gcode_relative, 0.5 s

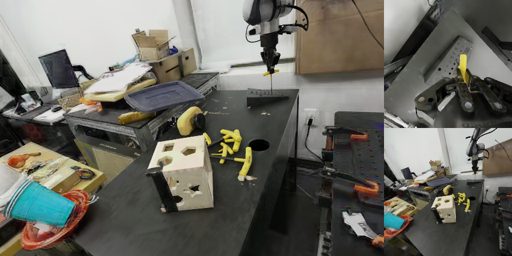R 440 -452 141, -2 -1 -100, -65 76 1, 13. Camera 236 539 440, 53 -71 -47, -85 -48 -22

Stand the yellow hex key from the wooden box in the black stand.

G91 G1 X-0.3 Y0.3 Z-12.3 A0.0 B0.0 C0.0 S0.2
